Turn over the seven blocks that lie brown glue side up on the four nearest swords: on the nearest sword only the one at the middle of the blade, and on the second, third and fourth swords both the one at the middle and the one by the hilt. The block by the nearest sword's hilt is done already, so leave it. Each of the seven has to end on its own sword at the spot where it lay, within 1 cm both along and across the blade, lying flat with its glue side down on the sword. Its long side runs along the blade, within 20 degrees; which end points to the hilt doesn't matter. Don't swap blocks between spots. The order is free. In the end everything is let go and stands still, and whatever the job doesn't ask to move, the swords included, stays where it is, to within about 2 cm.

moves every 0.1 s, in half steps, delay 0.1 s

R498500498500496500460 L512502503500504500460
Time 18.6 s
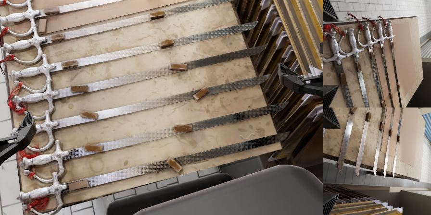C577 R578659319463560571589502545108e599644198 L418658285506557582600498494108e448647168

R497500497500492500460 L524502503498508502460
R497504495500488500460 L550506507498514502460
R495504493500484500460 L568506508498516502460
R499506494500490500469e532482493 L552506507498512502468
R499506494500490500479e535478491 L554506507498510502479
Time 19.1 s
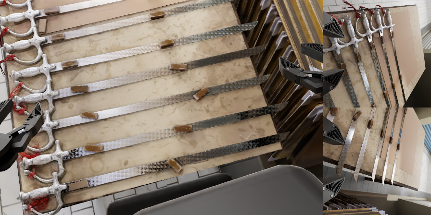C577 R576659318456559567584502554056e603642197 L427658287513558580599499485055e447646168

R500506490498484498490 L564508508498510502490
R498506489498482498500 L579508511498514500500e484494497
R499504494500490500500 L552506507498510500500e482494496
R497506493500490500500 L550506505498510502500
R492504490500484500500 L564508508500510502500
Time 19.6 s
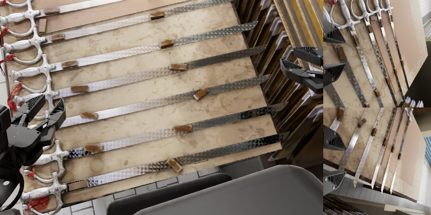C577 R575660316448559562577502563041e610637196 L441660289519560578597500477040e444646168

R492506488500482500500 L578508511500514500500
R498506491498488500500 L552506507498510500500
R498506491498490500500e522484501 L549506509498508502500
R494504490500486500500 L563506512500510502500
R494506489500482500500 L579508511500514500500
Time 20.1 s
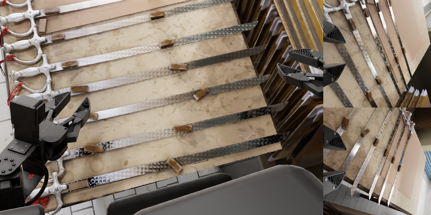C577 R572660314440559555568502573041e615634196 L455662291524561575595500469040e443646171

R496506491500488500500 L552506507500510500500
R497504493500490498500 L550510507498510500500
R492504490500484500500 L559514509498510502500
R492506488500482500500 L575514512498512502500
R496506491498490500500 L552508507498510502500
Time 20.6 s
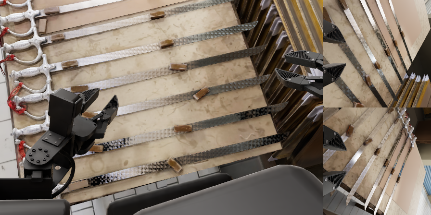C577 R571661312433558546558501582041e619631197 L471665294531562572592501461040e443648176

R494506490498488500500 L550508507500510500500
R490506488500484500500 L559514511500510502500
R492506490500482500500 L574520510498512502500
R495506493498488500500 L552510507498510500500
R495504493500488500500 L550512507498510500500
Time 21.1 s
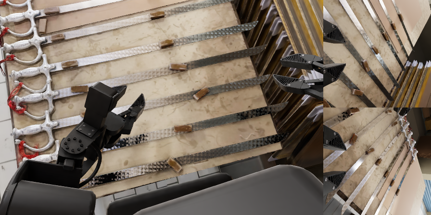C577 R569662309428559537547501588041e622629199 L485668296536563569588501453040e444650183

R490502490502484502500 L561518511498510502500
R490504490500482500500 L573522512498512502500
R493502494500490500500 L550514507500508500500
R493502494500488500500 L548516506500508500500
R490504490500482500500 L557524510498512502500e503504533
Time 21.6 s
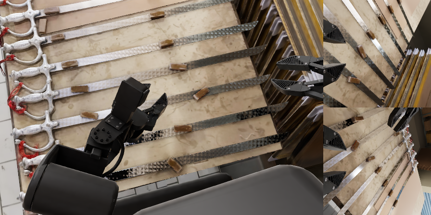C577 R567663307424558530537501593041e624628201 L498672298541564565584501446040e446651189

R490504490500482500500 L569524511498514502500e505504542
R488504487500478500500 L565526514500514502500
R487504485500474502500 L569530511498518502500
R491502494500484500500 L544522505498512502500
R491504492502484500500 L538520506498512502500
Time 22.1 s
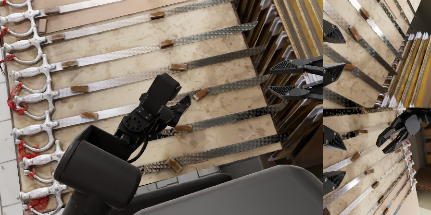C577 R564663304420558515519501598041e628626207 L513679300547566558577501437040e448652198

R486504487502478500500 L540526506498516502500
R491504492500484500500 L530516504500512502500
R491502492500482500500 L522516505500512502500
R490504488500478500500 L524520503498514502500
R491502492500484500500 L516518503498510502500
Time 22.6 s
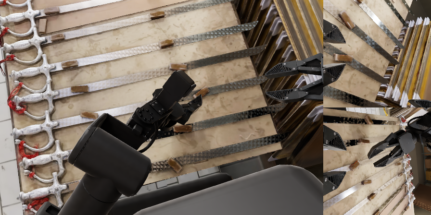C577 R562664300418558501501501600041e630625213 L522684302553567551569501428040e447651205

R493502494500484500500 L514514503498512502500e480490528
R493502492502482502500 L512514501498514502500e475488531
R493502494502484500500 L507510508499510504500
R496500499500490500500 L506506501500506502500
R498500500500492500500 L506506499500506500500
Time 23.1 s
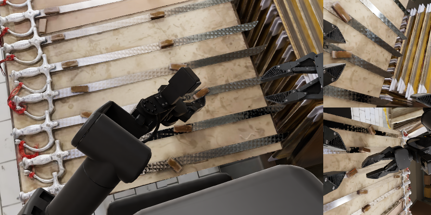C577 R560665298419558490487500599041e631624219 L525687302557569545562500422040e443650211

R497500497500490500500 L508510500500506500500
R495500497500488500500e511484525 L508512502500506502500
R496500499500490500500e514482521 L508510500
R500502498500494500500 L506508501
L504506499e492496507
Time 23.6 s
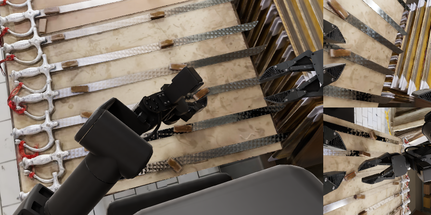C577 R559665298420558483480500598041e633622223 L526689303558569543559500419040e442649213

Le492496507
hold
hold
hold
L503510505500498500500
L506520511500496500500
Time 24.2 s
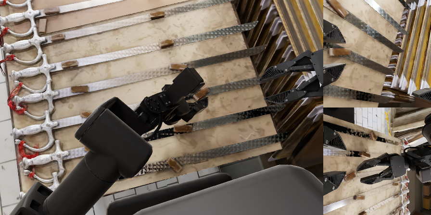C577 R559665298420557482479500598041e633622224 L527690303558569543559500419040e442649213

L507526508498496500500
L505528503498494500500
Re511486506 L504522501
Re511484506 L505516497
R502504498 L500508498500500500468
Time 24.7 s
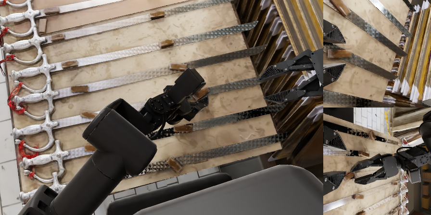C577 R559665298420557483479500598041e633621224 L528695305556570544562500421040e444650212

L500504498500500500468
L500502498500500500476
L500502498500500500492
L500502498500500500494
L500502498500500500494
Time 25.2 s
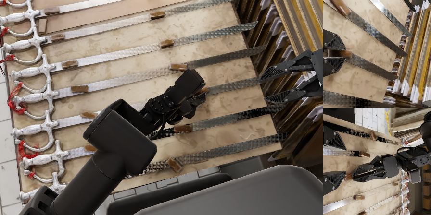C577 R559665298420557482479500598041e634620224 L528695305557569545562500421015e444650212

L500502498500500500494
R502500500507498504500 L498492498493498494490
R504500501513496507500 L498482498488498489490
R496504499522494511500 L491466496481496482490e490494510
R486506497530492515500 L483452494476496477490e485494511
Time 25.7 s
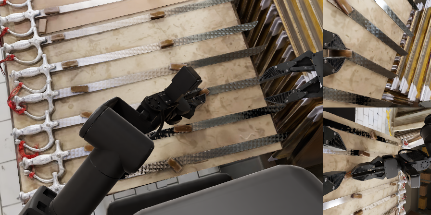C577 R559665298418556484476492597041e633622223 L528694303560569540562491422015e444650212

R467508491531492517500 L462448498476494477490
R452510488533490519500 L457448491477494475490
R442506485533490519500 L454456486477494475490
R437506487533492517500 L452464484475494474490
R435504486533490517500 L454468484475494474490
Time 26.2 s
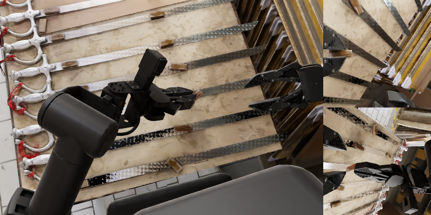C577 R549667295412546492472460587041e625631218 L520683298574561526558459430015e441649212

R435502486533490519500 L454472486475494474490e472492496
R435502488533490519500 L456476484473494474490e472490498
R435500488533490519500 L452478488473492476490
R435498490533492519500 L458476487474494476490
R437496490533492519500 L462476486474494476490
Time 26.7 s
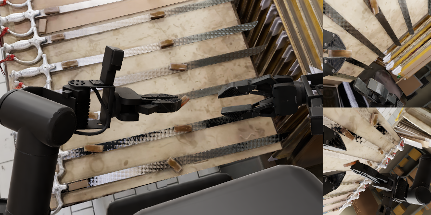C577 R534668291406535496472434570041e614640218 L511676293586549516549433444015e436647211

R435494490533490519500 L464478486473494476490
R434494492533490517500 L466476489473494474490e471486504
R434490492533490517500 L468474489473494474490e466484505
R438486493533492519500 L462478494474494476490
R463488500520496512500 L480486498485496484490
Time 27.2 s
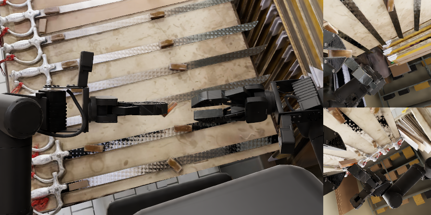C577 R517668286402519494480411541041e598648223 L503670287595529509530410467015e431645211

R469486503516496512500e483504523 L486486499486496487490
R465488501522496511500e482504527 L487478495483498484490e472484506
R468490497523494509500 L482484496485498486490
R473484500522494513500 L490488500485498486490
R479486504520494510500 L496486499483498484490
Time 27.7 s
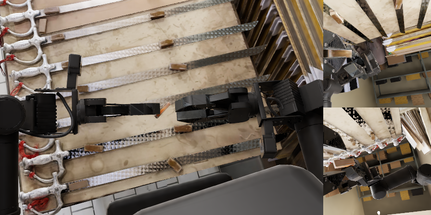C577 R508665284401511493487404525041e590650228 L499666286598518508519404480015e427643212

R485490501521494507500 L496490501485498486490
R488490499517496506500 L496492501490498490490
R486488499520494510500 L498490502486498487490
R486486499526492512500 L500486500479498481490e488492508
R489484502521494509500 L500492500485498486490
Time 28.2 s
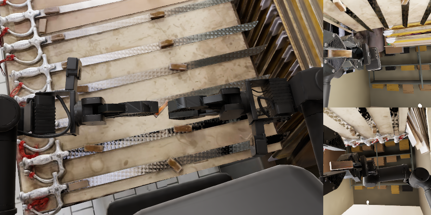C577 R504664284401503490496401510041e594649232 L499662286599506509506400493015e426642213

R492486500511498504500 L500498502493498494490
R494494501e525490505 L499496504
R496496501e525490505 L500496502e486492499
R501506496 L500496502e486492499
hold
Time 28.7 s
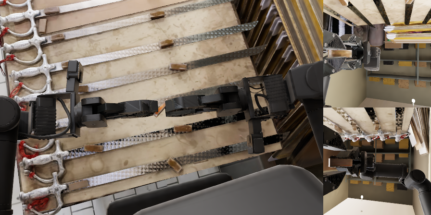C577 R502661284401500488500400500041e597647234 L499661286600499510499400501015e424641214

L502496500
L500496502
hold
hold
hold
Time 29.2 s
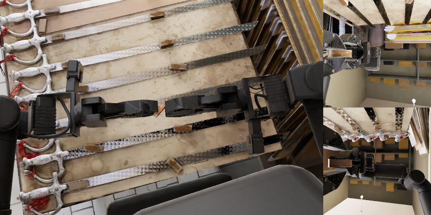C577 R502661284401500487500400500041e597647234 L499661285600500510500400500015e423640214

hold
hold
R500498500500500500468
R500498500500500500468
R500498500500500500476
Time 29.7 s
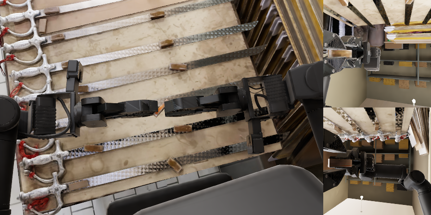C577 R502661284401500487500400500033e597647234 L499661286600500510500400500015e423640214

R500498500500500500492
R500498500500500500494
R500498500500500500494
R500498500500500500494
R502498500 L502502500500500500526
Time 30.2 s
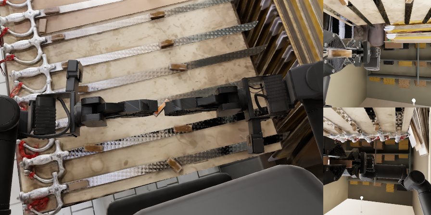C577 R502662284401501487499400500015e597647234 L499661286600499510499400500015e423640214

L502502500500500500526
R508500502498500500490e531486507 L503502507503502503521
R516504501495502497490e545480510 L503502513506502501508e476478517
R528514502486504489490 L505504526515506505500e470468534
R534516505479506485490 L505516526520512512500
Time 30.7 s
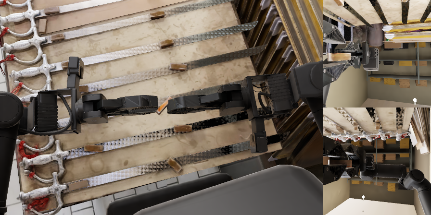C577 R504660285401501489499400502015e603644235 L499662288600501509501400496039e421638217

R540522515473508482490e560466505 L510512537528514514500
R543528519471510482490e570456509 L511512543532514513500
R544538516470510477490 L513512544532516513500
R540538515468510479490 L512516541532516515500
R535538518470508479490 L514516542532514515500
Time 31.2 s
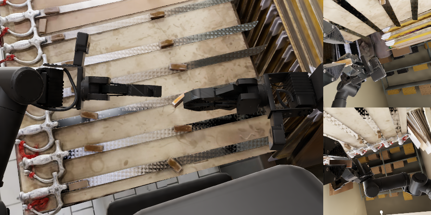C577 R514664290401513496486405527015e616637236 L501667297599513498512405470039e420631229

R534540522470510479490 L514516540532514515500
R532540523470510479490 L514518540530516515500
R531542519470510479490 L512518539530516515500
R528542520470510479490 L512520539532516515500
R526540522471510482490 L512522537532514513500
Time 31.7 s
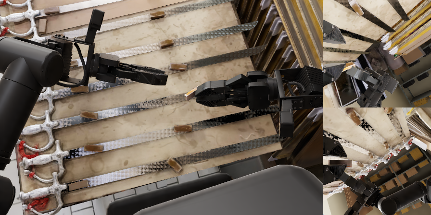C577 R522672297404529499475420554015e624629238 L504673308595528491518420442039e424627240

R522542521471508482490 L515524536532514513500
R520544521470510479490 L515526536530516515500
R518544520470510479490 L516524532530516515500
R514538513471510482490 L514524530532514515500
R510534512471510482490 L511524523532514515500
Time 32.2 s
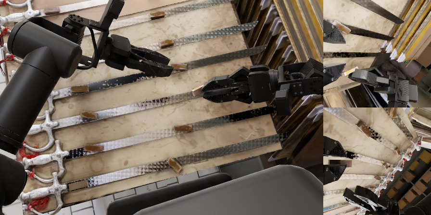C577 R527682302411545498469442576015e626626240 L507679317589544489518443420039e429624247

R509532508471510482490 L512522519530516515500
R505528507471510482490 L511520517530516515500
R503526505471508482490 L509520514532514515500
R502520502473508482490 L509518508532514513500
R502516502473510482490 L507514504530516513500
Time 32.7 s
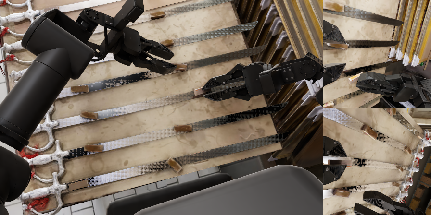C577 R529690305419558492470470591015e626625242 L509685323581559494513472405039e431623249

R500508500484506490490 L504510499517510508500
R498508500484504490490 L506508499517508508500
R500514498477508485490 L503510503522510511500
R496506501484506490490 L504506499516510510500
R496504499489502494490 L504506499513508507500
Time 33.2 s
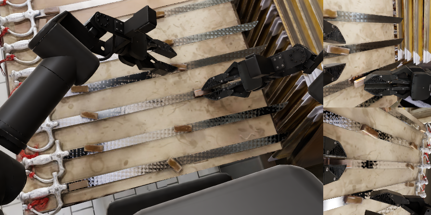C577 R529693305425565486474491596015e625625245 L510688323575567499505492400039e430623248

R500512500487504493490 L503506503515508505500
R498508500491504494490 L504506499509506504500
R498506500 L502506498
R498506500 L502506498
R500506500 L502504500
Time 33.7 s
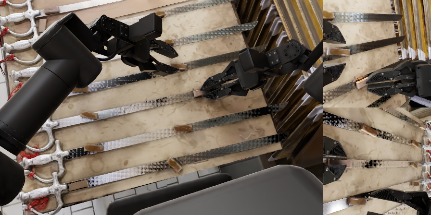C577 R529695305428567483477499597015e624625247 L511690324572569501501500400039e429623247

R500504498
hold
hold
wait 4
R500502500500500500526 L504508501500498500500
R502502500500500500526 L508514502500494500500
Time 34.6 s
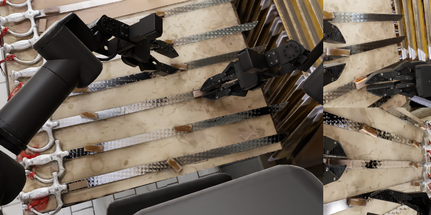C577 R529695305428567483477499597017e624625247 L511690324572569501501500400039e430623248

R502500500500500500521 L508522502500494500500
R500500500500500500508 L508524500498496500500
L506522501
L502516500500496500500
L500508502500498500469
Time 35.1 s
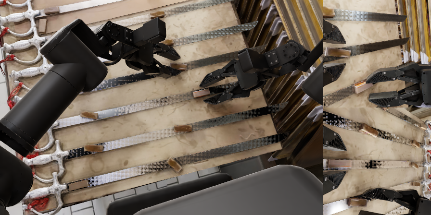C577 R529696305428567483477499597039e624625247 L513695325572569503505500400039e432625247

L498502500500500500469
L498500502500500500477
L500498502500500500493
L500498502500500500493
L500498502500500500493
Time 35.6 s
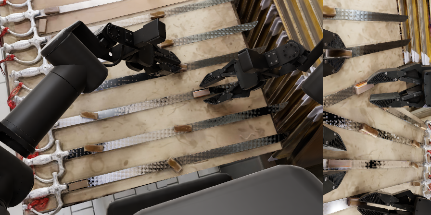C577 R529696305428567483477499597039e624625247 L513696324572569504505500400015e432626247

R504492501505498503500 L500490500495496497490
R506484501513496507500 L500484498487494495490
R509474498522494513500 L496470491478490489490
R510466492529490517500 L493458486468488485490
R508466483532490515500 L487456477466486485490
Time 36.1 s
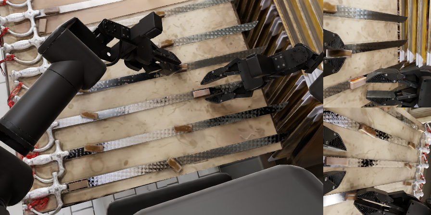C577 R529691305424563488473485595039e627623244 L512692322576565498510486401015e432625247

R503466478532492515500 L484458472466486487490
R496468471531490517500 L480462461466488487490
R492474470531490517500 L480466459466488485490
R488476471531490517500 L479470457466486485490
R484476470531490517500 L481472455466486487490
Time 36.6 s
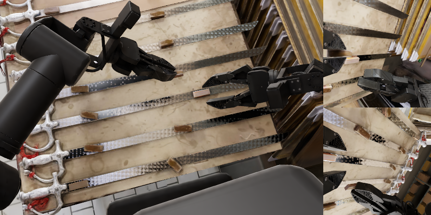C577 R528682300415553499470453583039e632620238 L508682313584552489517454413015e426624244

R482478470531492517500 L481474453466486487490
R480480469531492517500 L481474453466488485490
R476478468531490519500 L478476452465486484490e483518464
R473478472529490518500e483528476 L480474453465486484490e486518462
R469476473529492517500 L481472453465486484490
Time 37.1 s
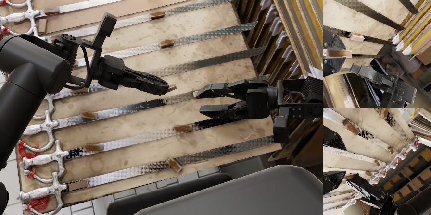C577 R523676293408539505473428564039e632621234 L504676302591538485518429432015e421626238

R465474474531492519500 L481474453466486487490
R461470473533492519500 L483474457466486485490
R458470479533492519500 L485472458466488485490
R457468481529492518500 L487474466468488487490
R462472488525492516500 L491478478472490488490
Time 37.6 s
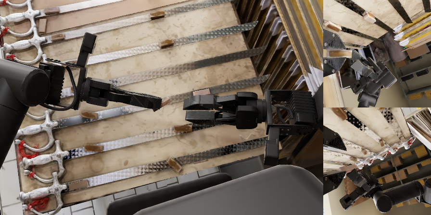C577 R513669286402521506482408535039e625630229 L500668289597519487513408463015e417630228

R469476493520494512500 L493482484477492491490
R470478498524494513500 L496484491473490490490
R470478498531492517500 L499480494468486485490
R475478501529492517500 L499486496468486485490
R481482504527492516500 L498490500470488487490e497500495
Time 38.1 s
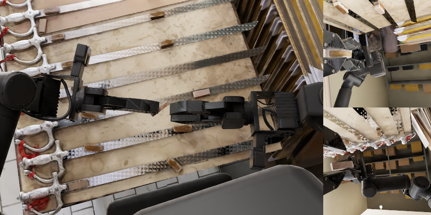C577 R505664283400507502493401511039e619636229 L499663285600506493505401488015e418632225

R487488503518496510500 L500492502481492492490e485488501
R491494504507498504500 L496504501492498500490
R496496501
hold
hold
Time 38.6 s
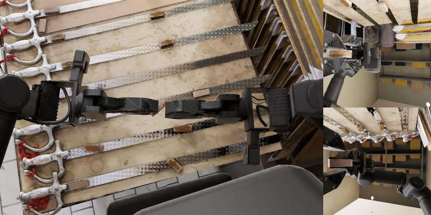C577 R502662284400501499499400500039e615638232 L499662286600500497500400500015e417632225

hold
R498500502
R495500505
R495500503500500500469
R498500502500500500469 Le490492500
R500500500500500502477 Le490492500
R500500500500500500493
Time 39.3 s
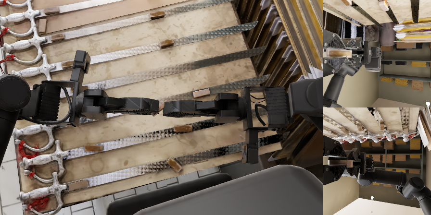C577 R501662284400501499499400500015e615638232 L499661285600500497500400500015e417631225

R500500500500502500494
R500498500500500500494
R502498500500500500494
L498500500500498500526
R504498501 L498500500500498500526
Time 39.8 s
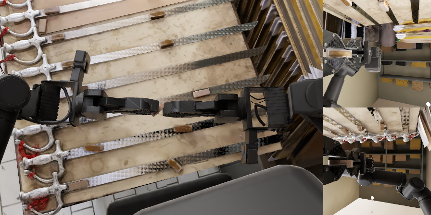C577 R501662284400501499499400500015e615638232 L499661286600500497500400500017e416631225

R511502504496502499490 L494500499502500500520
R519504506495502497490 L494496501506502501508e480476508
R526516522486504491490 L489506496515506505500e472468508
R531520535478506487490 L486516489522510511500
R530526551473508484490 L501520484530512513500
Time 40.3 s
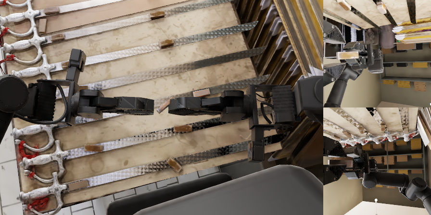C577 R505662286400503500497400506015e617637232 L497662286600502496502400494039e413628225

R525530556469508481490 L514520485534514513500
R520534560467508481490 L522520482534514513500
R518536561467510481490 L524520485534514513500
R514538560467510481490 L524520485534514513500
R512538558467508481490 L526522485534514513500
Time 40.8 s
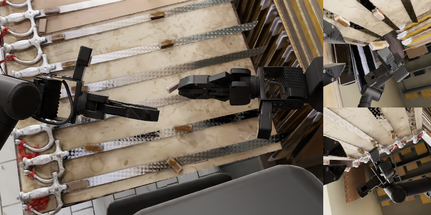C577 R511669302402520505483409537015e618633241 L500669283597520488514409461039e410626224

R510540557469508481490 L525522487534514513500
R508540559470508479490 L526522485534514513500
R505540552467508481490 L525522487534514513500
R502536546467510483490 L525522487532514513500
R501534535467510481490 L525524487532514513500
